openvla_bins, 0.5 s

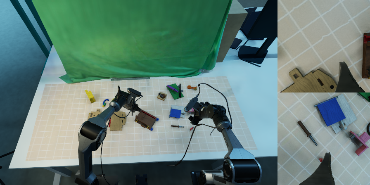R 311 120 962, -12 18 98, 64 -74 21, 70. L -40 98 1080, 16 34 93, 85 42 -30, 34. Camera 1027, -2 -56 -83

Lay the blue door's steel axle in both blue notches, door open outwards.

112 122 171 105 95 95 175 128 128 128 128 128 128 85
